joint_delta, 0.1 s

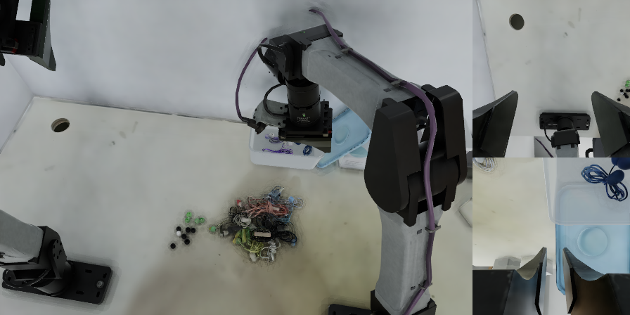R joints 32 119 102 -81 10 -57, 329 -175 113, -2 -21 -98, 100 -1 -1, 18. L joints 12 86 110 -86 5 9, 280 359 313, 48 1 -88, 2 -100 0, 87. Camera -107 -58 715, 53 8 -85, 16 -99 0

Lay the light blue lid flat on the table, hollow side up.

R498500500499498499499
